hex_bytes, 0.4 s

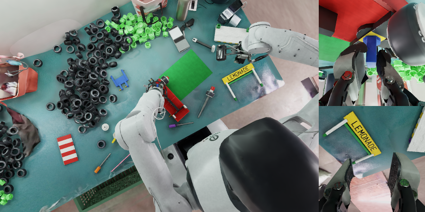R 377 1006 289, 0 100 0, 3 0 100, 50. L -14 1192 164, 8 90 42, -99 1 17, 12. Camera 1265, 0 100 4, 100 0 0

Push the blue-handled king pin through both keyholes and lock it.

8008008008008008009518068087FE98E814B35FFF
